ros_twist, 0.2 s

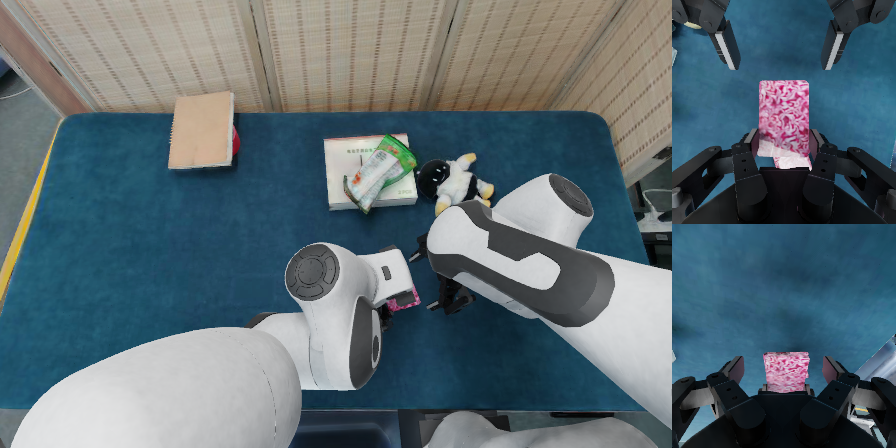R 303 -186 117, -10 41 -91, -97 -23 0, 85. L 281 -106 104, 7 -34 -94, -98 -22 0, 53. Camera 131 -23 871, 37 -1 -93, -6 -100 -2

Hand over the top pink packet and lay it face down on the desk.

right_twist: {linear: {x: -0.007, y: 0.025, z: -0.026}, angular: {x: 0.00, y: 0.00, z: 0.00}}
right_gripper: {position: 0.085}
left_twist: {linear: {x: 0.007, y: -0.024, z: 0.002}, angular: {x: 0.00, y: 0.00, z: 0.00}}
left_gripper: {position: 0.038}
